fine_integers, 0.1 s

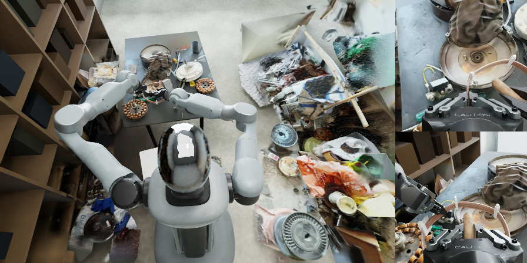R 693 192 114, 65 51 -56, 56 -82 -10, 18. L 703 262 110, 49 -8 -87, -17 -98 -1, 3. Camera -184 -24 1177, 47 -2 -88, -6 -100 0
69309,19228,11430,-24016,-6733,-12255,1800,70266,26158,10956,29882,-2640,7994,345

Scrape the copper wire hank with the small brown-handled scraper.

68773,19901,11338,-23944,-6720,-12199,0,70281,26140,10968,29875,-2641,7992,0
